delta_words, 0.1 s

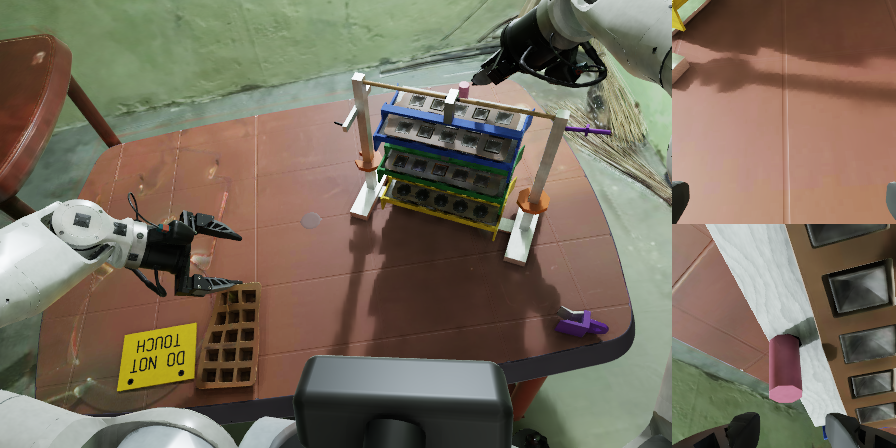R 166 528 637, -45 79 41, -67 0 -74, 29. L -285 699 415, 74 66 13, 7 12 -99, 82. Camera 851, -12 82 56, 99 14 0

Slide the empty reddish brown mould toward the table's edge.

R right 0 tipaway 0 open 1 L left 46 down 25 near 38 tipnear 2 cw 4 tipleft 7 open 1
